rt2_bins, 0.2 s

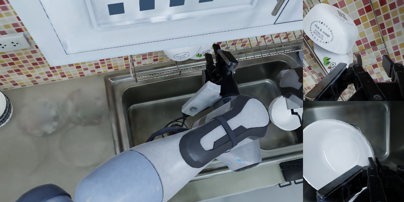R 488 -591 97, 22 3 -97, 97 -8 22, 4. L 557 -248 398, 100 -5 -8, 5 -39 92, 40. Camera 141 18 1113, 38 -8 -92, -20 -98 0

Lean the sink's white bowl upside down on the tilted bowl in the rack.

0 128 128 128 128 128 128 254 124 128 130 128 128 128 139
